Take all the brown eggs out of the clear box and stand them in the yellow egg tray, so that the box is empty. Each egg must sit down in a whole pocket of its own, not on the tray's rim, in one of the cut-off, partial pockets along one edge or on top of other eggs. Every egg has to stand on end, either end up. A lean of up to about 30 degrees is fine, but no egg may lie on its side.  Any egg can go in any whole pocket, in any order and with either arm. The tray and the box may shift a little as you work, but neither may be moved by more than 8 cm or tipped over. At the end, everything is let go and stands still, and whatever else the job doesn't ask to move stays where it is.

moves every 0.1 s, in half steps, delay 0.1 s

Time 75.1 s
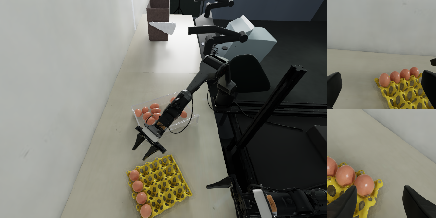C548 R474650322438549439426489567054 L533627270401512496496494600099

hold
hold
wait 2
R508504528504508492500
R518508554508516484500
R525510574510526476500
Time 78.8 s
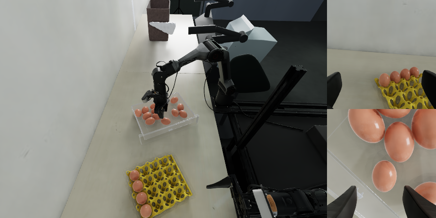C548 R500661385511598482533514593054 L533627270401512496496494600099

R498510504
R496510504
R498510504
R498508504
R498504504
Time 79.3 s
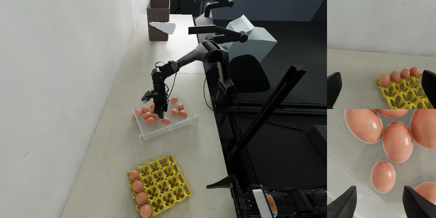C548 R500662385512598482533513593054 L533627270401512496496494600099

hold
hold
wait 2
R504520500494498494500
R508540498488494488500
R512554494482492484500
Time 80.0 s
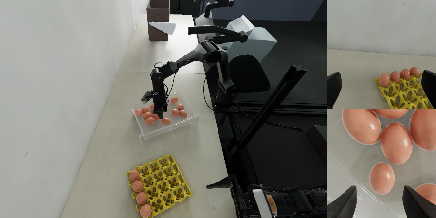C548 R500664386515597480533514593054 L533627270401512496496494600099

R516560490480490484500
R516552488484492486500
R514546488490494488500
R510534490496498492500
R508524492
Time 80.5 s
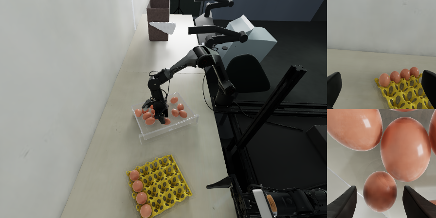C548 R503674384526592472530520593054 L533627270401512496496494600099

R504514494500500498480
R502508496500500500480
R502506496500500500490
R500504496500500500493
R498486496500500508493
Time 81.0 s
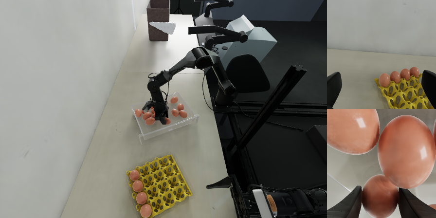C548 R503675384527592472530519593042 L533627270401512496496494600099

R496466498502500514493
R494446498506496526490
R492432496512494538490
R492430494514490544490
R492434490516490546490
R494440486514488546490
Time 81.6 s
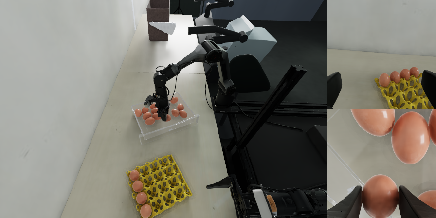C548 R503663382505598479518519596042 L533627270401512496496494600099

R496444480512486546504
R496460486508492532490
R494476494504498518493
R494488500502502508494
R496492502500502506493
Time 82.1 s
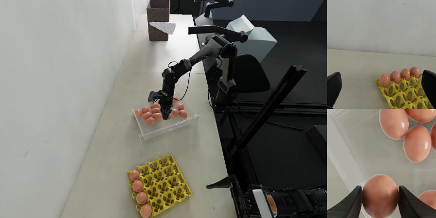C548 R503658380493598483510517598042 L533627270401512496496494600099

R496492502500500506490
R496492502500500506490
R496492502
R496494500
hold
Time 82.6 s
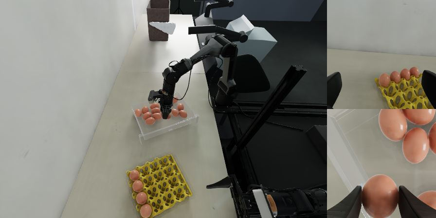C548 R502657380490598483510518598042 L533627270401512496496494600099

hold
hold
R498498470502490508490
R496496440502482516490
R496496446502484514504
R492496440500482518490
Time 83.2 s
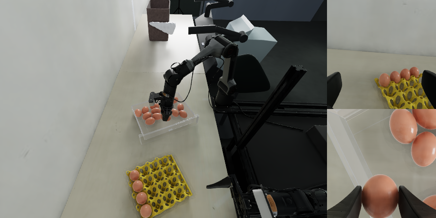C548 R502657373486598483501517599042 L533627270401512496496495600099

R489496432502478520493
R488496438502480520493
R489496428500478522493
R487500422500476524490
R487502432498480520490
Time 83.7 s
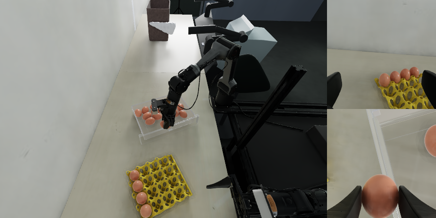C548 R501655359473594480482515597042 L533627270401512496496495600099

R487502426498480522490
R487500418496478524490
R485500428496480522504
R487500422496480522490
R487498416494478524493
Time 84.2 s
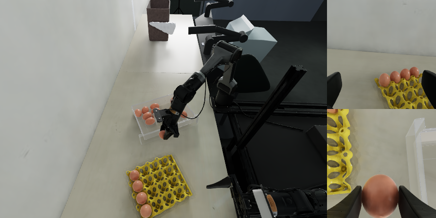C548 R500655344463589473466514593042 L533627270401512496496495600099

R487500426494482522493
R487498422492480524493
R487498416492478524490
R487498426492480522490
R489498422490478522490
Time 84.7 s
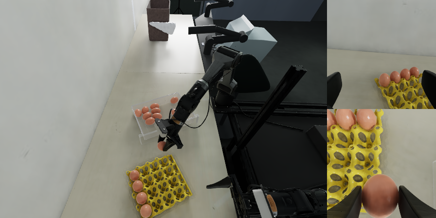C548 R498655329454581463450511586042 L533627270401512496496495600099

R489498414488478524490
R489498426488480522504
R491498422486478522490
R491498414484476524493
R489498428488480520493
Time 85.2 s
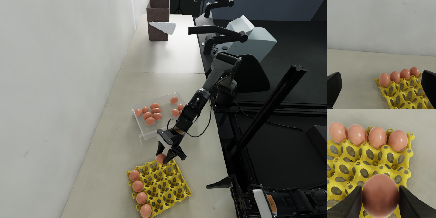C548 R497655315450571450438511578042 L533627270401512496496495600099

R491498424486478524493
R491500418484474526490
R493500432488480522490
R495502428484478522490
R493504420482476526490
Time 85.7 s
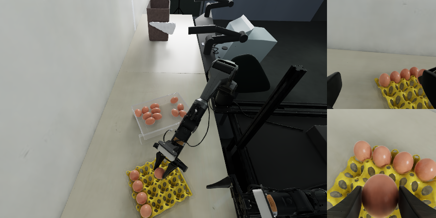C548 R496656302449559437426509567042 L533627270401512496496495600099

R494502438486482522504
R496506436484480522500
R495510432480478524490
R494506444482482518490
R496514452486482518490
